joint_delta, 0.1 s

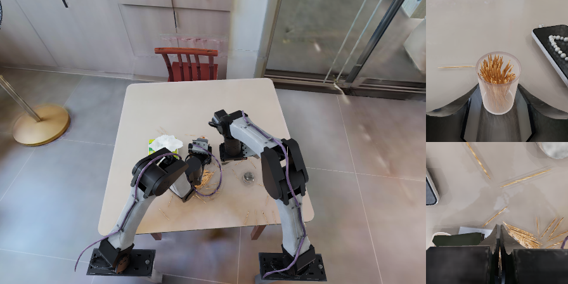R joints 29 126 102 -70 5 115, 362 -60 50, -1 -11 -99, -100 -8 2, 0. L joints -38 139 52 87 -30 1, 460 31 27, 99 -14 1, -14 -99 -1, 41. Camera -101 -18 869, 57 1 -82, 2 -100 1

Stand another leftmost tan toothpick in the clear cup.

R499502499504499499500 L501500500500496500492
